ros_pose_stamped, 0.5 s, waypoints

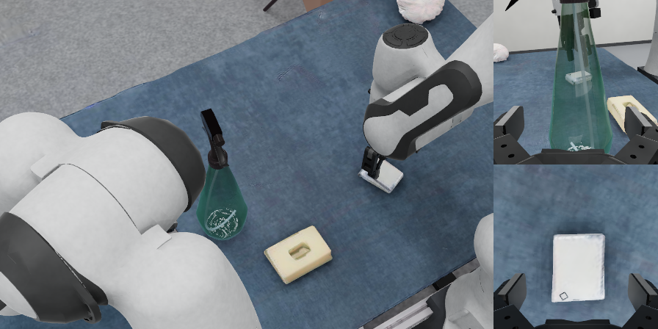R 326 -254 64, -12 -5 -99, -34 94 -1, 85. L 411 180 157, -18 -97 -18, -98 19 -5, 85. Camera -75 298 1075, 45 -26 -86, -50 -87 0
right_pose: {position: {x: 0.3263, y: -0.2542, z: 0.0640}, orientation: {x: 0.172, y: -0.983, z: 0.014, w: 0.062}}
right_gripper: {position: 0.0849}
left_pose: {position: {x: 0.4111, y: 0.1800, z: 0.1568}, orientation: {x: 0.479, y: -0.603, z: 0.421, w: 0.480}}
left_gripper: {position: 0.0847}

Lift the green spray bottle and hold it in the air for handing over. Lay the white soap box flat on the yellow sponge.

right_pose: {position: {x: 0.3294, y: -0.2545, z: 0.0524}, orientation: {x: 0.169, y: -0.983, z: 0.012, w: 0.067}}
right_gripper: {position: 0.0850}
left_pose: {position: {x: 0.4008, y: 0.1538, z: 0.1546}, orientation: {x: 0.490, y: -0.590, z: 0.411, w: 0.493}}
left_gripper: {position: 0.0849}
